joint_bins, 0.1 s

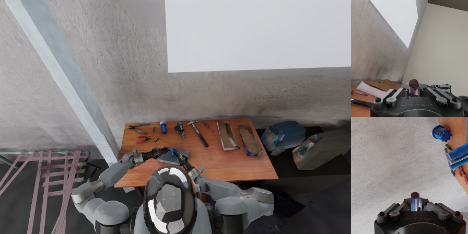R joints -42 42 -47 104 159 9 -38, 485 -21 198, 81 58 11, -17 41 -90, 17. L joints 33 -43 34 -75 -77 -15 58, 487 19 215, 20 -97 15, -94 -15 31, 18. Camera -115 -11 1256, 66 -3 -75, -5 -100 -1

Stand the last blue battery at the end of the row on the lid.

128 128 128 128 128 128 128 76 128 128 128 128 128 128 128 0
